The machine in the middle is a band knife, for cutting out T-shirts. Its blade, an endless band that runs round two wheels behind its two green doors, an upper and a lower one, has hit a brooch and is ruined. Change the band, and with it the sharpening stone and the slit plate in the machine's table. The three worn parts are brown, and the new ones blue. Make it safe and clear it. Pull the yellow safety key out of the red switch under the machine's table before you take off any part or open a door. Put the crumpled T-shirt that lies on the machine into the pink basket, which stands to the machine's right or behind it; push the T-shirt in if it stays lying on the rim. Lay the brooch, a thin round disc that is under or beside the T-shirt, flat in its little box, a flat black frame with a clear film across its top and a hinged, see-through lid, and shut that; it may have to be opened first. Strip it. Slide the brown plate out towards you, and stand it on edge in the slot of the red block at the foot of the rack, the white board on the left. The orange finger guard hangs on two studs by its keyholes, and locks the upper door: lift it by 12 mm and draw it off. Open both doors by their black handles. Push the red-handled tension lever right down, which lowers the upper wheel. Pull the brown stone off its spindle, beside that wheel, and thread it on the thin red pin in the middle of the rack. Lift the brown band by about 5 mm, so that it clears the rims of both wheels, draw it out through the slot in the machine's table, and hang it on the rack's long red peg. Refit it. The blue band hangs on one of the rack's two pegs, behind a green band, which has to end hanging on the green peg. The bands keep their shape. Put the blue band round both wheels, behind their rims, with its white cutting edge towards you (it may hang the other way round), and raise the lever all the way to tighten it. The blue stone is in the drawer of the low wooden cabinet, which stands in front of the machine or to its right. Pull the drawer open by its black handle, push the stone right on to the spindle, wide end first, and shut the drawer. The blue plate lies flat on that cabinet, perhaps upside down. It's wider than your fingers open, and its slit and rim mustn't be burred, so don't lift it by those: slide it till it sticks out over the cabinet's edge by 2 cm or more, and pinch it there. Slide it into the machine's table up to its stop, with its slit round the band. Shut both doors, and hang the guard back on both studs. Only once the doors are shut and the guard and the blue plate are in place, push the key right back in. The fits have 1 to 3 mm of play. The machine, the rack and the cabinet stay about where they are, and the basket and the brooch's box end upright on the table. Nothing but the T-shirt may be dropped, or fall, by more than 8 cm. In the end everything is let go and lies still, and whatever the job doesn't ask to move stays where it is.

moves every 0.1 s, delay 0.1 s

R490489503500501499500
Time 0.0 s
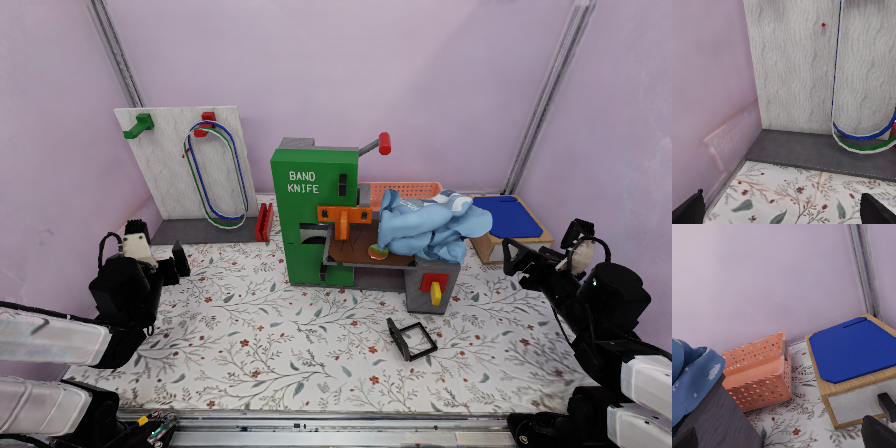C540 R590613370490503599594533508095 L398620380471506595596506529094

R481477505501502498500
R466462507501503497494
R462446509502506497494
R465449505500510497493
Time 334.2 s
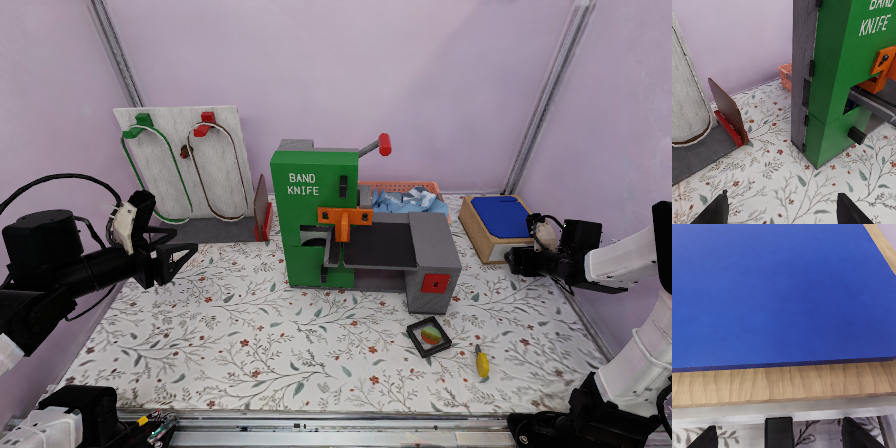C540 R614651397498560580600498504072 L429598359558527577580502440066

R499496503
R499496503
R499496503
R499496503
R499496503
R499496503
R499496503
R500496503
R501492495
R502487487
R501476479
R502466472
R496462472502500500472
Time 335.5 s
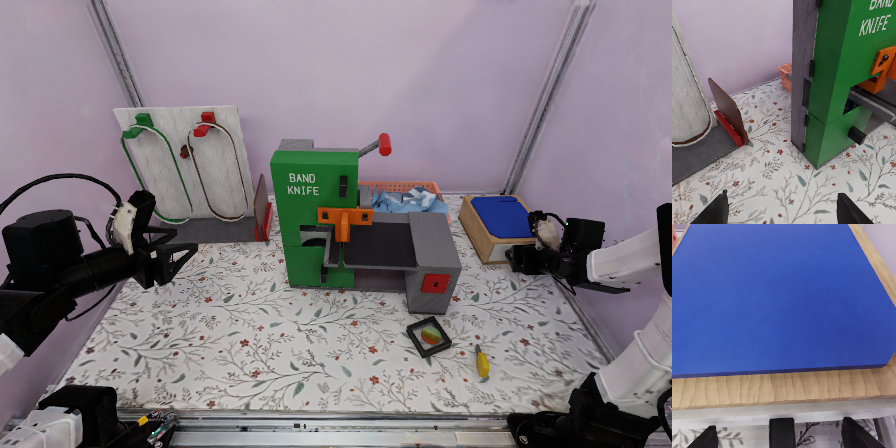C540 R613648397497558582600498505072 L429598359558527577580501440066

R490471472499500501472
R491494485491501503481
R493511500485502504500
R497516514483503504500
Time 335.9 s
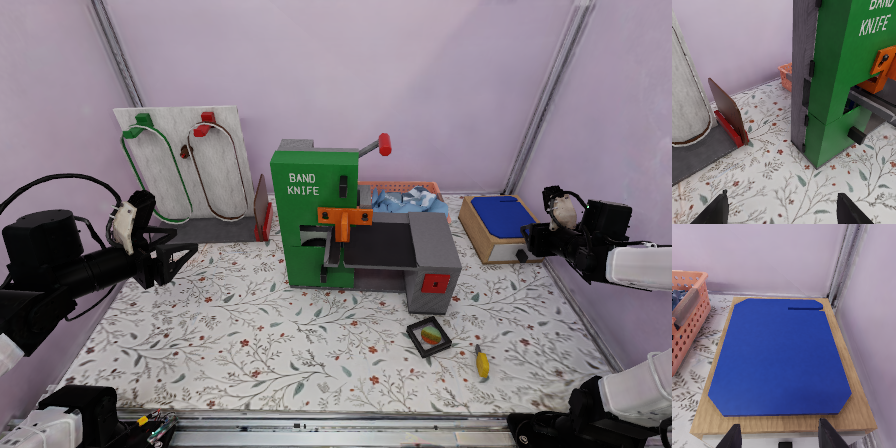C540 R612627397497542591600492506044 L429598359558527577580501440066

R502516522482504504500
R507519522481506504500
R508521522480506504500
R508524522479506504500
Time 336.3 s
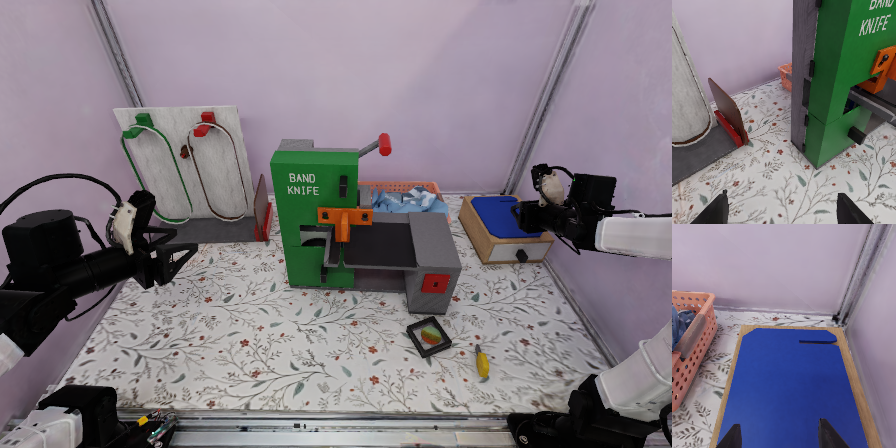C540 R609620409494543590599493510044 L429598359558527577580502440066

R508527522478506503500
R508529521478506503500
R508532521477506503500
R508535521476506503500
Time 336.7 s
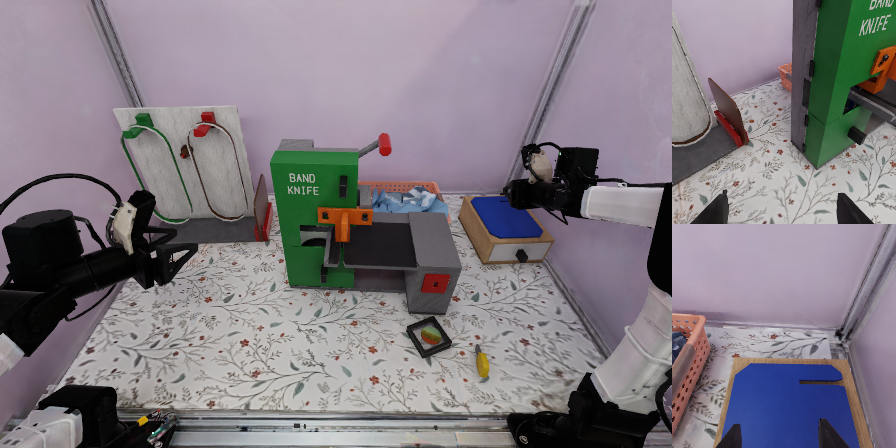C540 R609616425494547588599494510044 L429598359558527577580501440066

R508535521476506502500
R507540519475506502500
R507543514475506502500
R507545509475506502500
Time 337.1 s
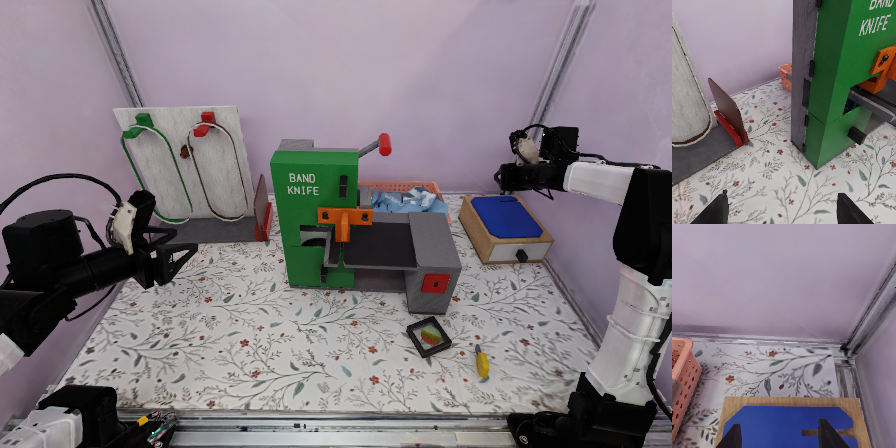C540 R608616440494552585599495510044 L429598359558527577580501440066

R508545502476506502500
R509542490478506502500
R509540487479506501500
R509538485480505501500
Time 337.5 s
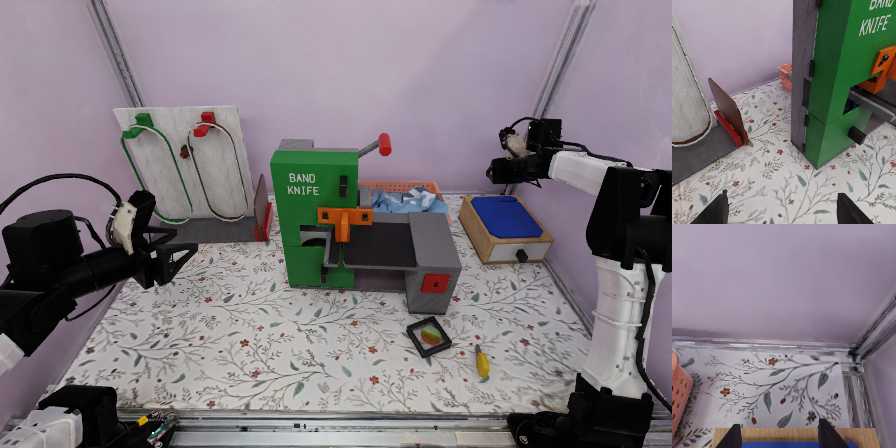C540 R608620449494558581599496510044 L429598359558527577580501440066

R508535489481505501500
R507536488481505501500
R508537486481505501500
R508536485481505501500
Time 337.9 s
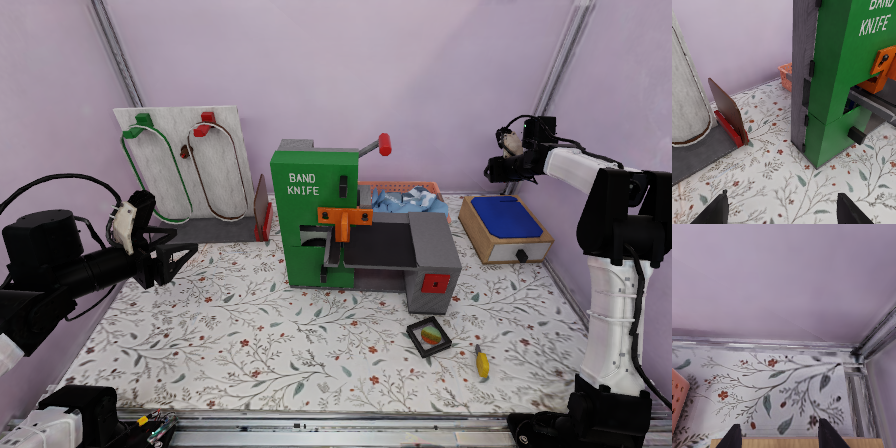C540 R607621452494560579599496510044 L429598359558527577580501440066

R509536485482505501500
R509535485482505501500
R509534482482505501500
R509532479483505501500
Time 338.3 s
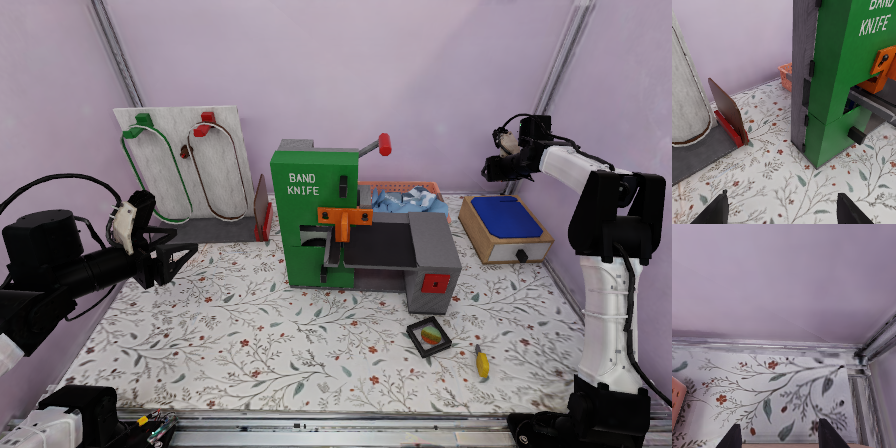C540 R607622455494562578599497510044 L429598359558527577580501440066

R509531477484505500500
R509530476484505500500
R509529477485505500500
R509529477485505501500
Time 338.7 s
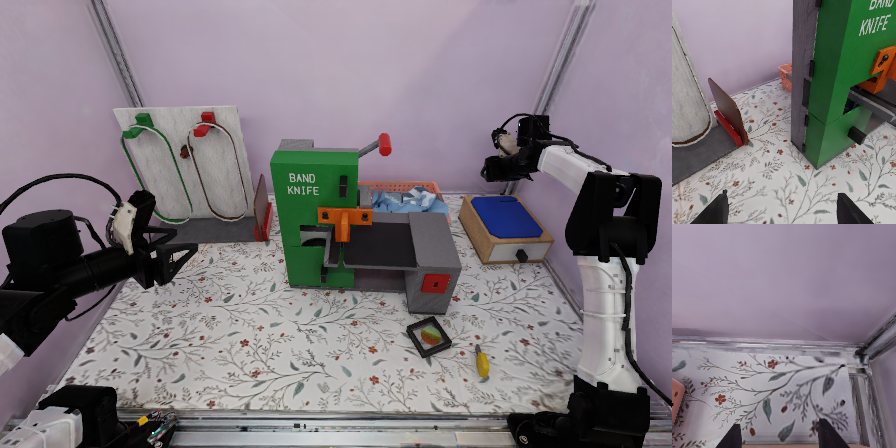C540 R607623455495563577599497510044 L429598359558527577580501440066

R508528478485504501500
R507525479487503501500
R506522482489502501500
R504518486491501501500
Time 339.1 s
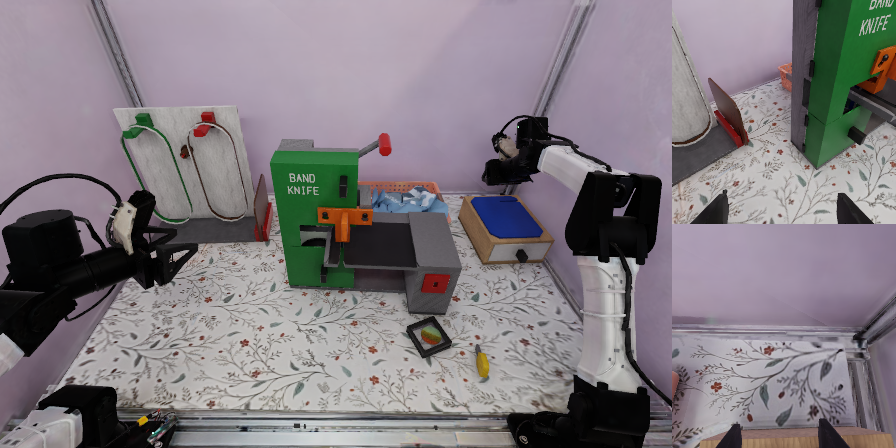C540 R608627452497568573600497507044 L429598359558527577580501440066

R501511490494501501500
R502504495
R502500499
R502499500
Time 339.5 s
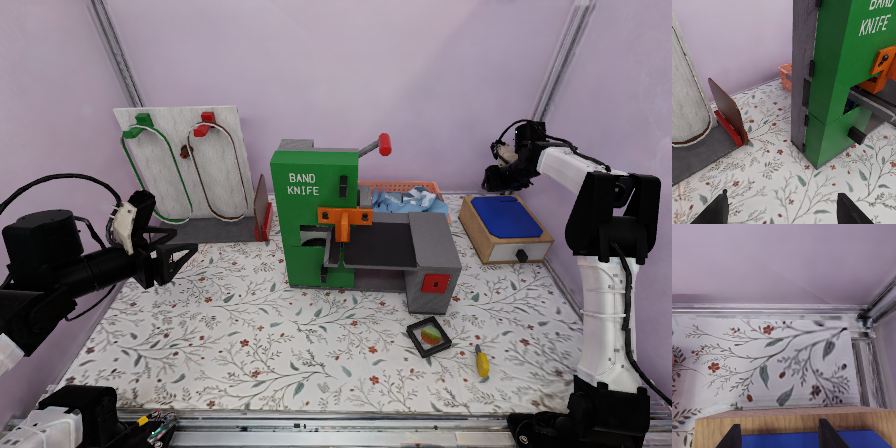C540 R608630449497573568600498507044 L429598359558527577580501440066

R502498501
R502498501
R501497502
R500497502
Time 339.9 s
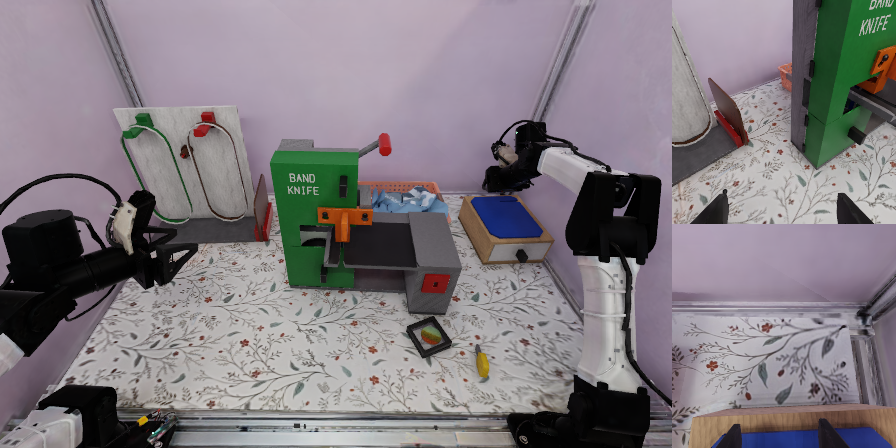C540 R608631449497574568600498506044 L429598359558527577580501440066

R499497502
R499497502
R499497502
R499497502
R503504503501501500500
R507511503501502500500
R507515503501503500500
R508519502500503500500
R506517502
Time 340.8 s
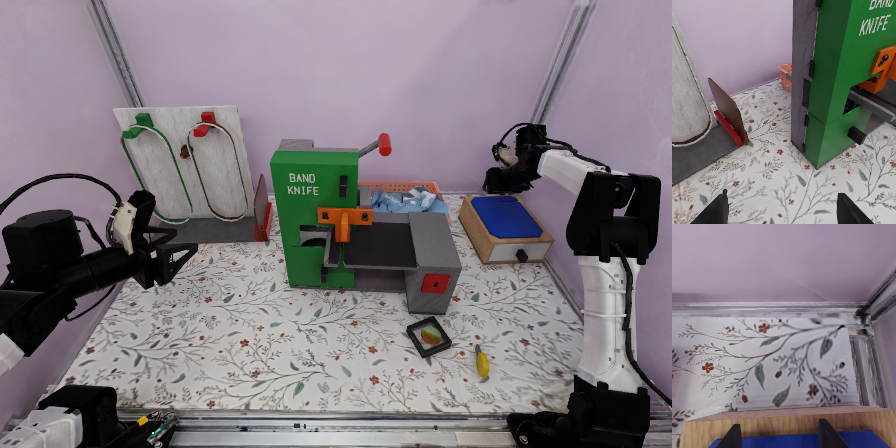C540 R609633449498573568600499505044 L429598359558527577580501440066

R504515503
R503516503
R503517502
R503514502
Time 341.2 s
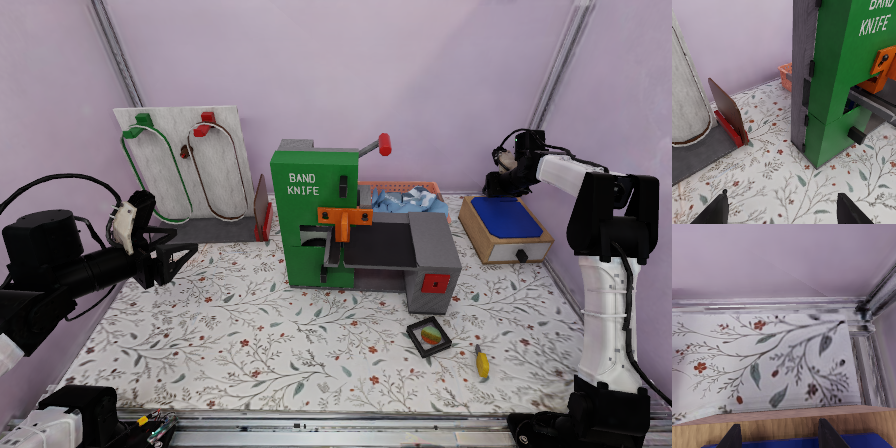C540 R610636449498573569600499504044 L429598359558527577580501440066

R503512501
R502510501
R502510501
R502511495
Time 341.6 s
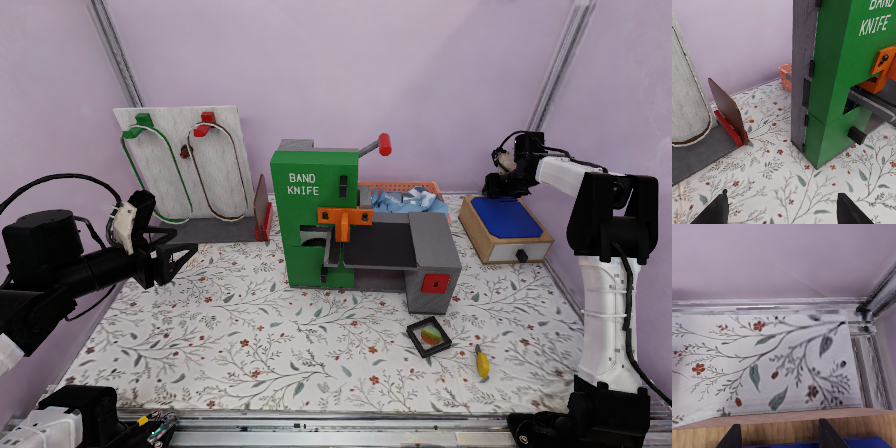C540 R610636450498572569600498504044 L429598359558527577580501440066

R502511490
R502510485
R502504480
R502504474496500500500
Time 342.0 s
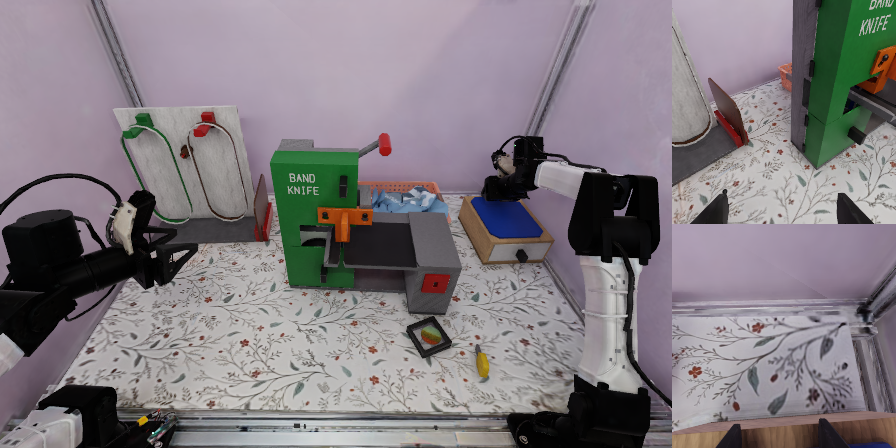C540 R610638450499570572600498503044 L429598359558527577580501440066

R502505472495500500500
R502506471494499500500
R501507471494499500500
R501507476494499500500
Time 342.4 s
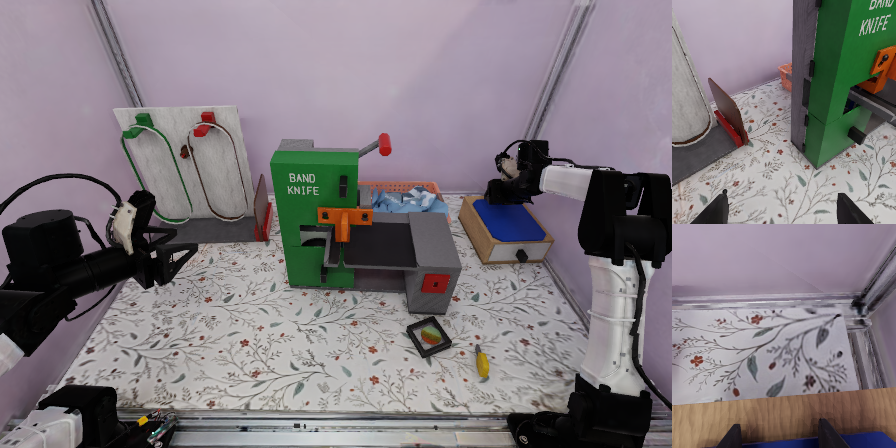C540 R611637446499569572600498502044 L429598359558527577580501440066

R500508476493499500500
R500507478493499499500
R499508478494499499500
R499508477493499499500
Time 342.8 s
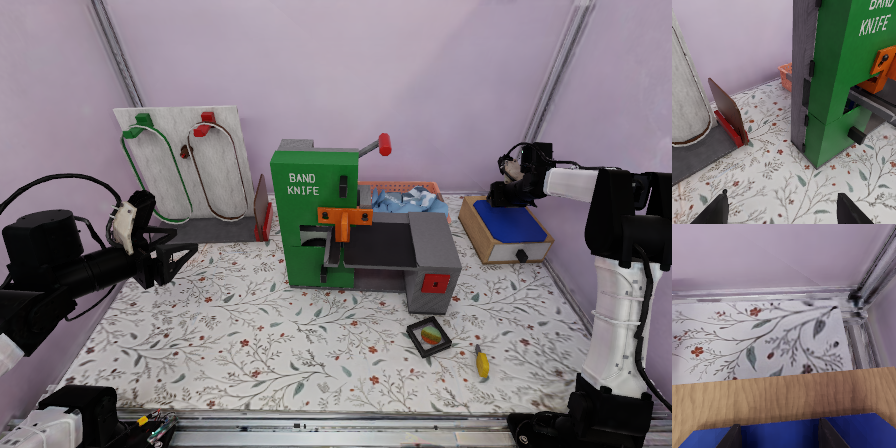C540 R611637442499569572600499502044 L429598359558527577580501440066

R500508477494498499500
R500508477494498499500
R500508478494498499500
R500508482493498499500
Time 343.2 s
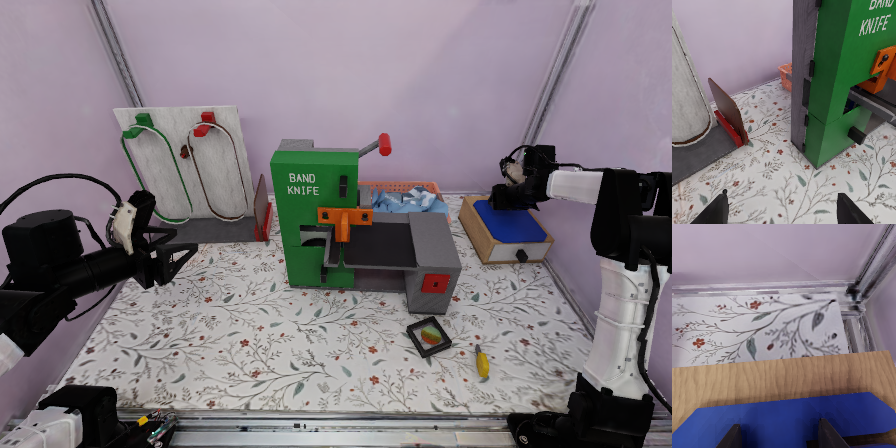C540 R611637439500569573600499502044 L429598359558527577580501440066

R499507485493498499500
R499507487494498499500
R499507487494498499500
R499507487494498499500
R499507487494498499500
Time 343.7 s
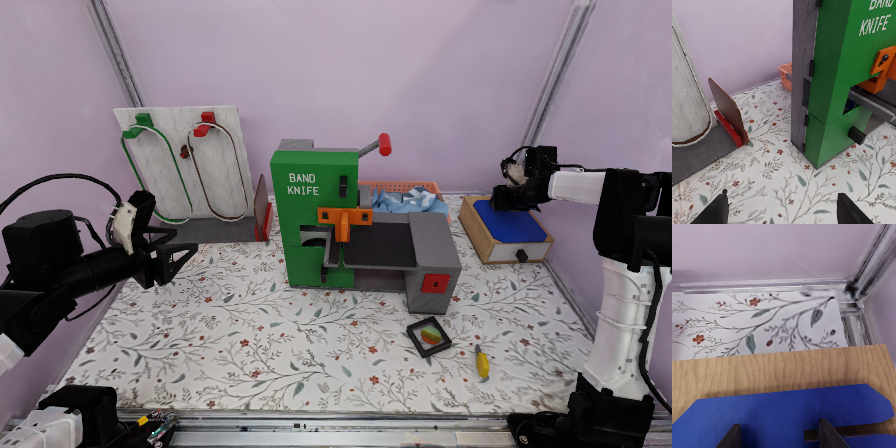C540 R611637438500569572600499502044 L429598359558527577580501440066

R499507488494499500500
R499507491495499500500
R499507494496500500500
R499507496497500501500
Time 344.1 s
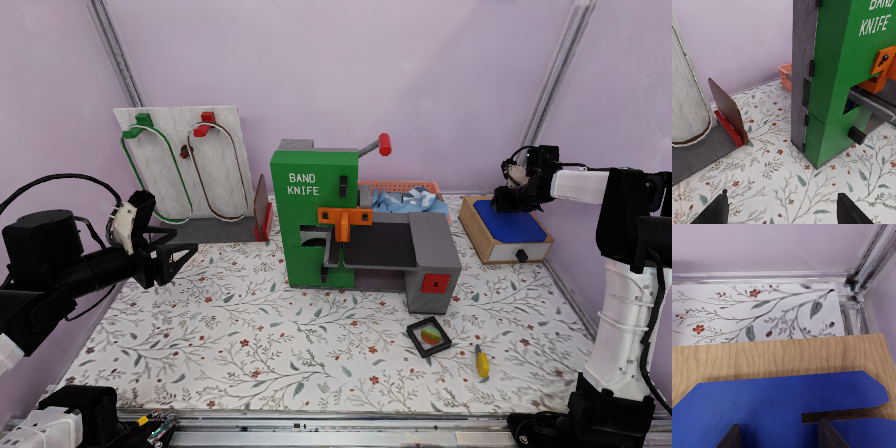C540 R612637436499571570600498503044 L429598359558527577580501440066

R499507497
R499507498
R499506498
R499506498
R499505499
R499505499
R500505499
R499505499
R500505499
R500505499
R500505499
R500504499
R500505499
R500504499
R500497502497499500500
R500490505495498500500
R498488514494498499500
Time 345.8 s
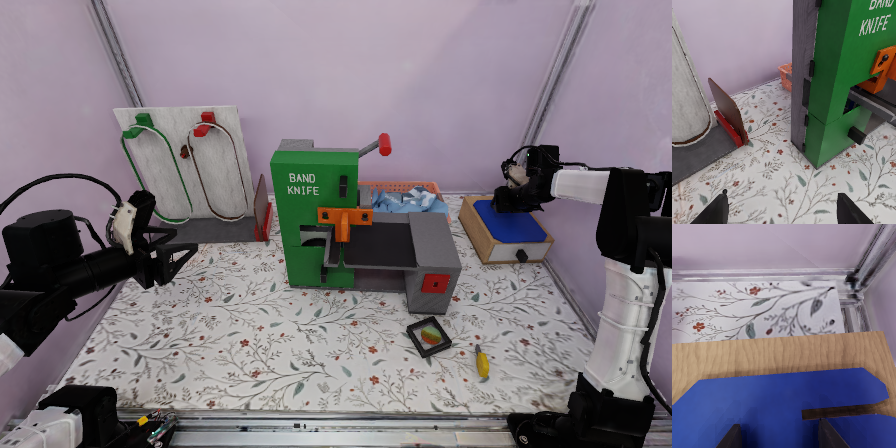C540 R611637435499573569600498503044 L429598359558527577580501440066

R497488523494497499500
R497488532496498498500
R497488537497498498500
R497492531
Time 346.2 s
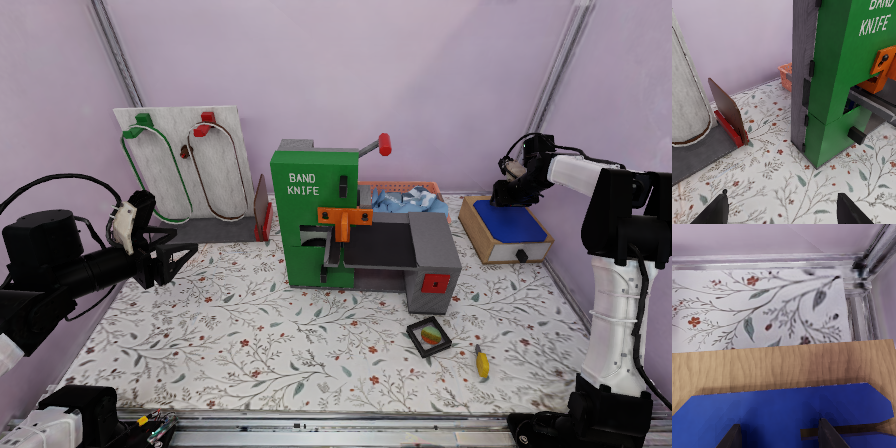C540 R612637439498581559600500504044 L429598359558527577580501440066

R495497524502498498500
R494501515503498498500
R493505514504498498500
R493508513504498498500
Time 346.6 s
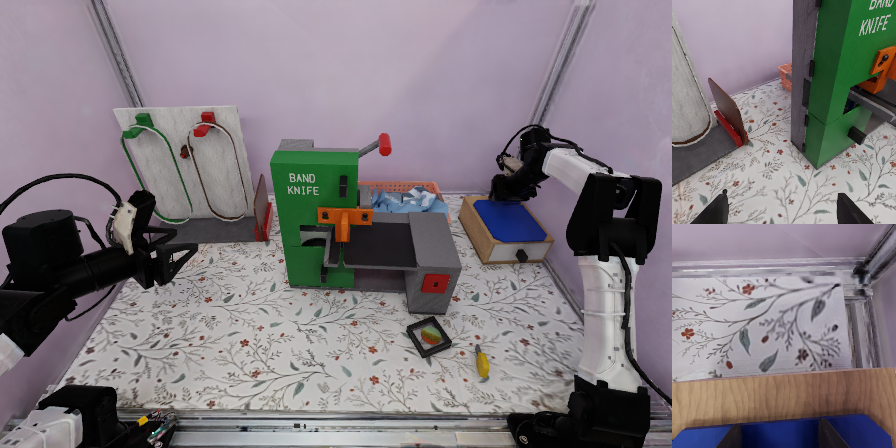C540 R613637443498583556600500503044 L429598359558527577580501440066

R494512513505498498500
R494512513505498498500
R494512513504498498500
R493512511503498499500
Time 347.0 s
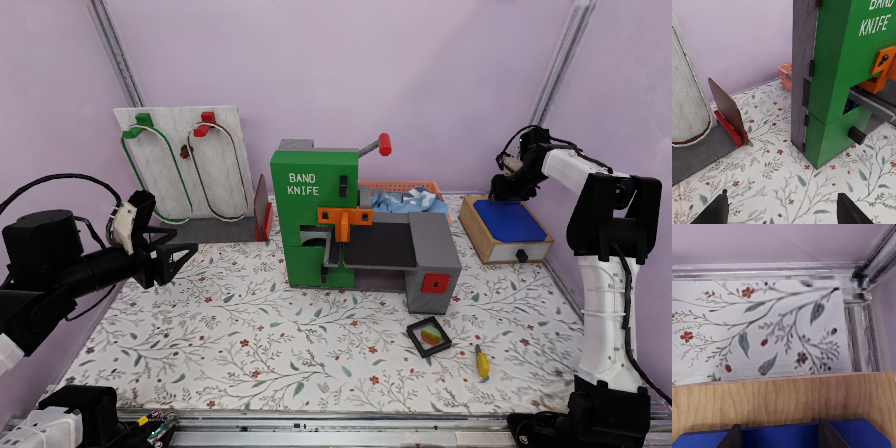C540 R613637443498582558600499503044 L429598359558527577580501440066

R493512510502498499500
R494512506502498499500
R495512502502498499500
R495512498502498499500
R495512495
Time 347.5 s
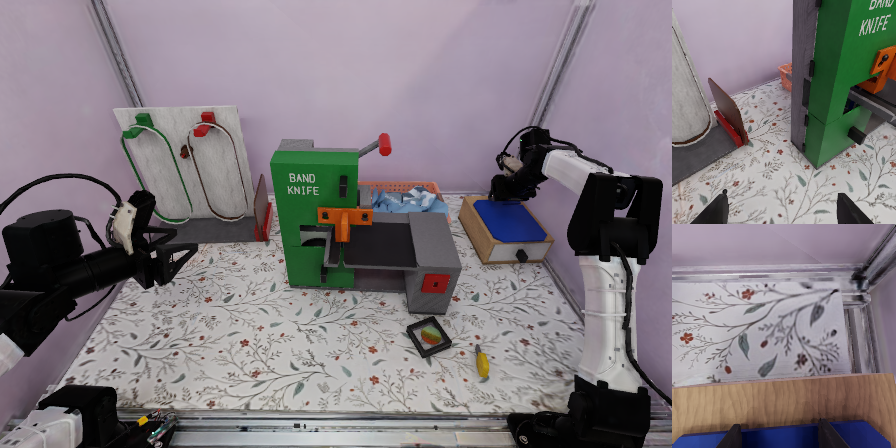C540 R613638444499581559600499504044 L429598359558527577580501440066

R495511493
R496511489
R496512485
R496512481497498500500
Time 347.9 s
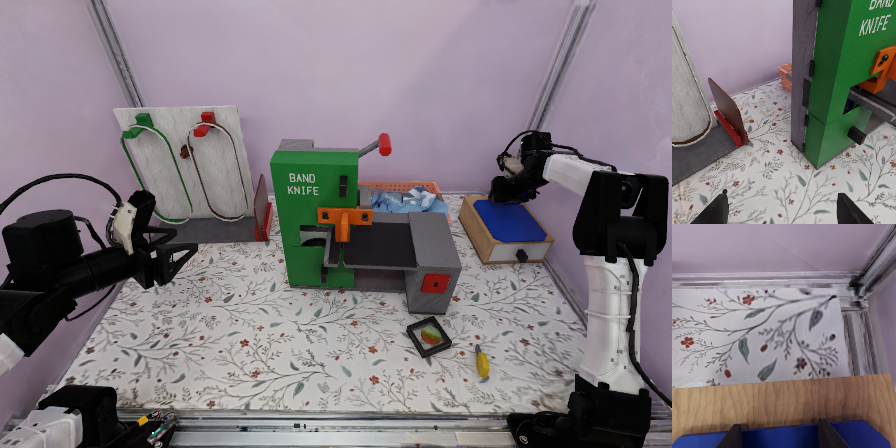C540 R613637443499578563600498503044 L429598359558527577580501440066

R495512484496498500500
R495512484495498500500
R496512485495498499500
R496512484495498499500
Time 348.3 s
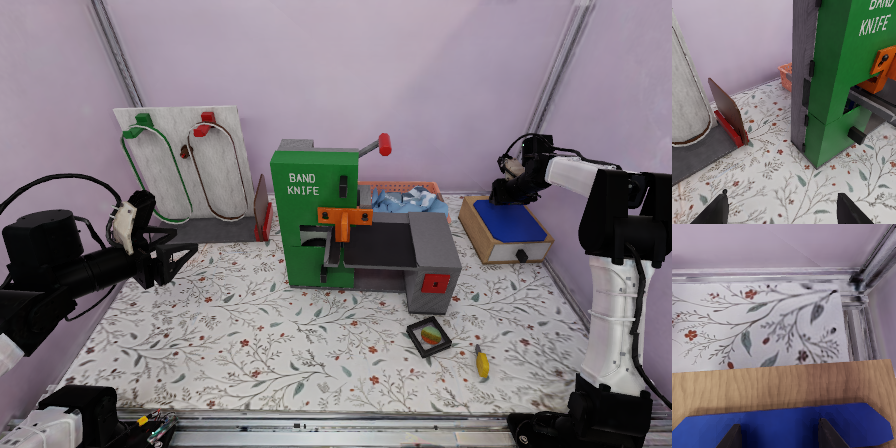C540 R612637441499577563600498504044 L429598359558527577580501440066

R496512482495498499500
R496512482495498500500
R496512482495498500500
R497512484495498500500
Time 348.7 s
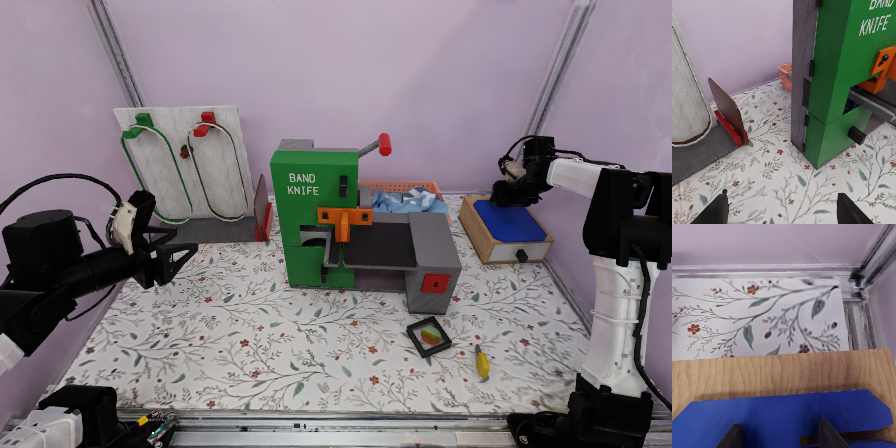C540 R612637439498577564600499504044 L429598359558527577580501440066

R498512487495499499500
R498512489495499499500
R498512490495499499500
R498512490495499499500
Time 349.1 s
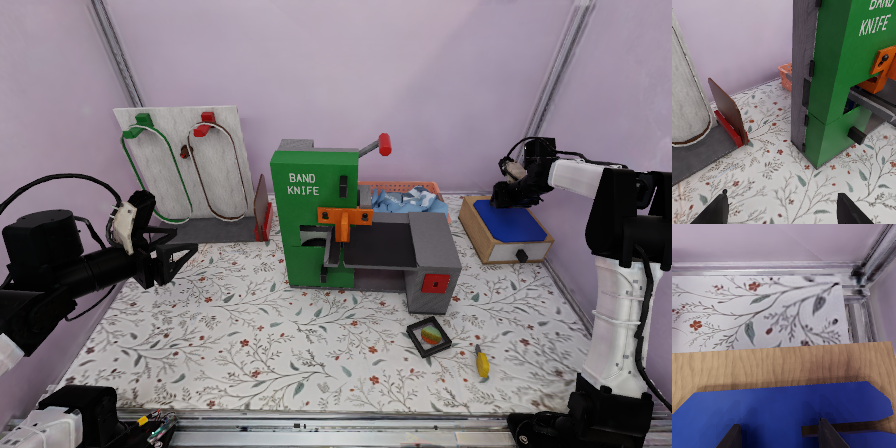C540 R612637438498577564600499504044 L429598359558527577580501440066

R498512490495499499500
R498512490495499499500
R498512490495499499500
R498512490495499499500
R498512490495499499500
R498512490495499499500
R498512490495499499500
R498512490495499499500
R496507494496499499500
R495503498496498499500
R495496500497498499500
R496490502
R497483507500499499500
R498477512503499499500
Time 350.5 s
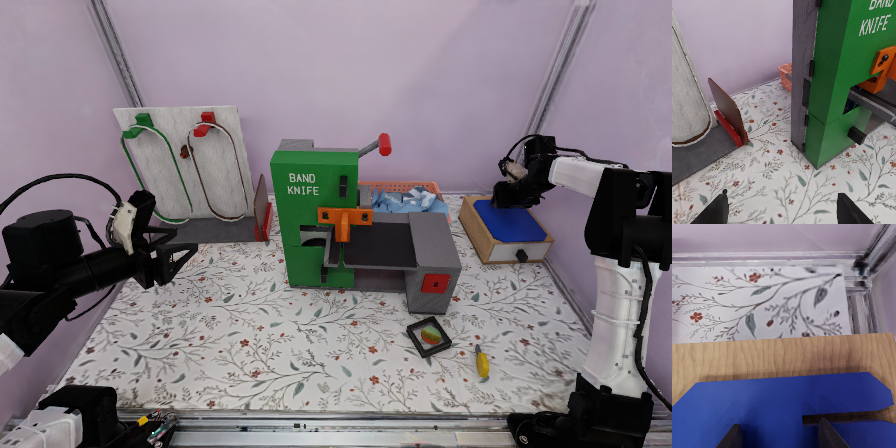C540 R612637436497580560600500505044 L429598359558527577580501440066

R499477520504499498500
R499477528505499498500
R499477530507499498500
R498478531509500497500
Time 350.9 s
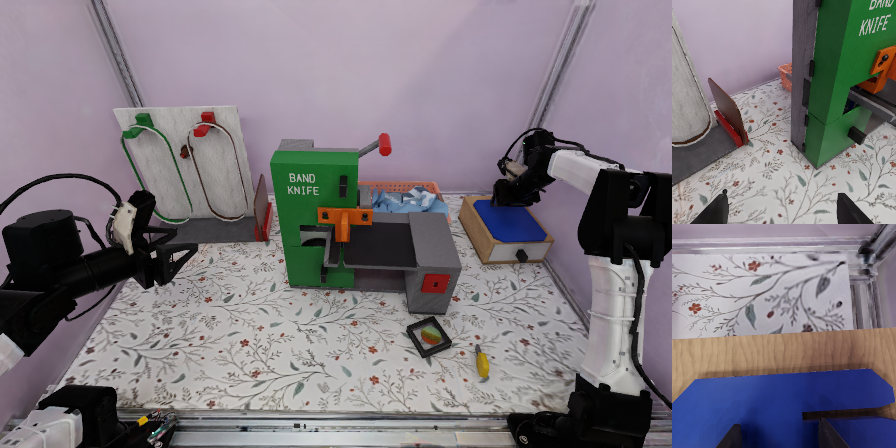C540 R612637436497584554600501505044 L429598359558527577580501440066

R497478529509499497500
R497477530509499497500
R497477532510499497500
R496481529511499497500
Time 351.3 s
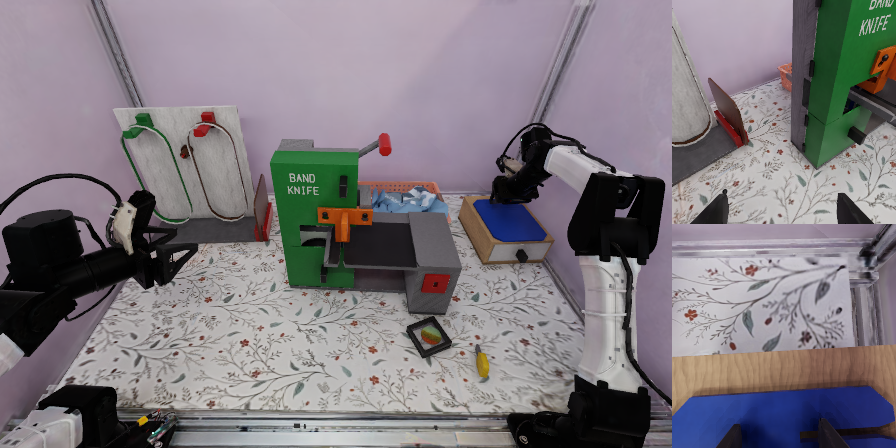C540 R612637439497586551600501505044 L429598359558527577580501440066

R495484526511499497500
R494487524511499497500
R495487524511499497500
R495487524512499498500
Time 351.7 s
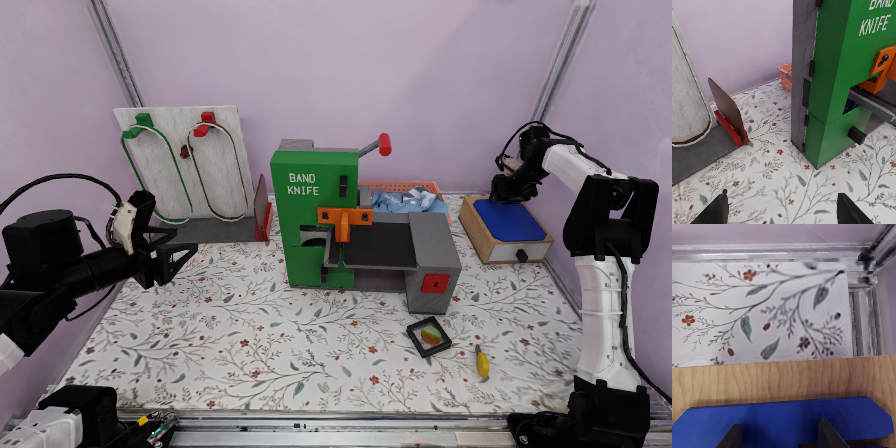C540 R612637441497586551600500504044 L429598359558527577580501440066

R495486524512499498500
R495487524511499498500
R495487524512499498500
R495486524512499498500
R495487523511499498500
R496487520510499499500
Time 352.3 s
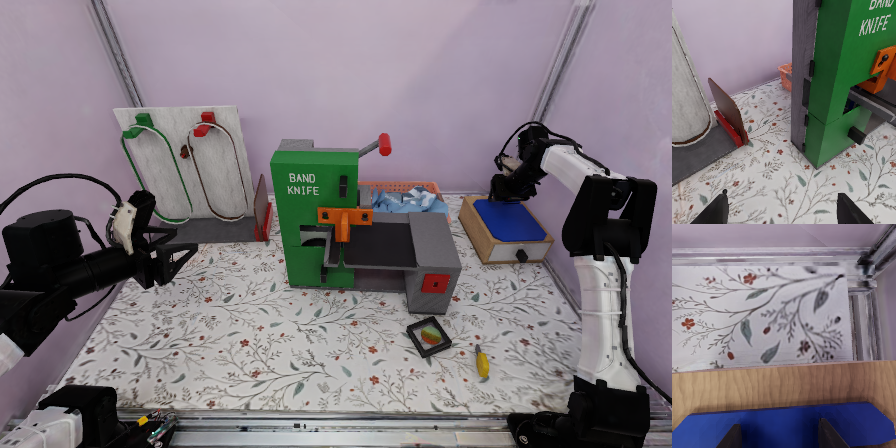C540 R612638442498585552600499505044 L429598359558527577580501440066

R498487517509499499500
R500487513508500499500
R501487510506500499500
R502488507505500500500
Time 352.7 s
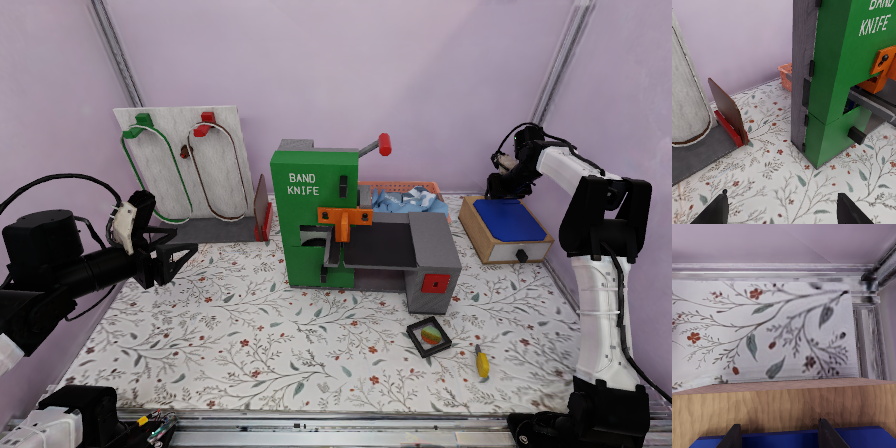C540 R611638445498583556600499506044 L429598359558527577580501440066

R502488504504500500500
R502488503503500500500
R503488502
R503489501
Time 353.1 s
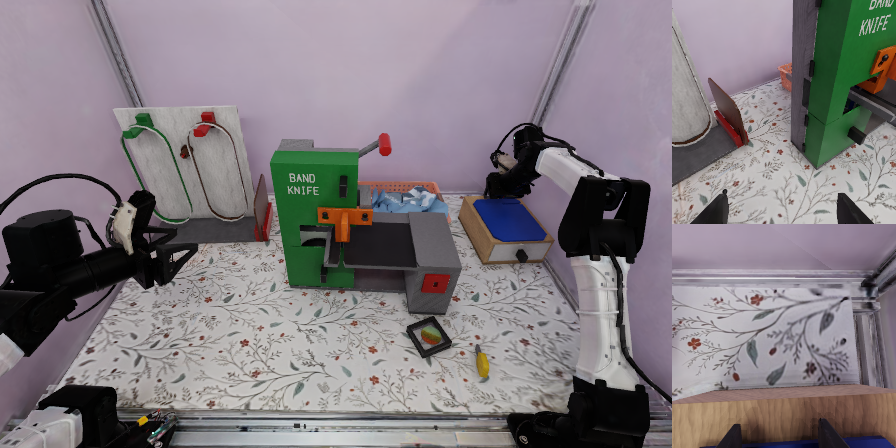C540 R611637446498582557600498506044 L429598359558527577580501440066

R502489501
R503490500
R502492500
R502493499
